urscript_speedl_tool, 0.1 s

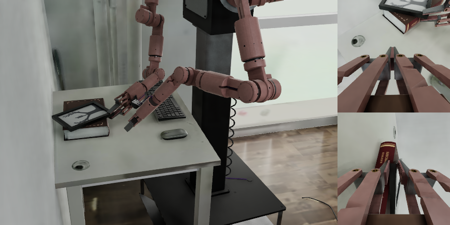R -240 806 1574, -60 24 -76, -17 -97 -17, 19. L -151 764 1378, -58 76 30, 46 0 89, 0. Base. Head 0 52. Camera 867, 0 45 89, 100 0 0

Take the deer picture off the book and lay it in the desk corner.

speedl(in_tool([0.000, 0.056, -0.016, 0.00, 0.00, 0.00]), a=5) # right
rq_move(255) # right
speedl(in_tool([0.000, 0.000, 0.000, 0.00, 0.00, 0.00]), a=5) # left
rq_move(255) # left
set_base([0.000, 0.000, 0.00])
set_head([0.00, 0.00])
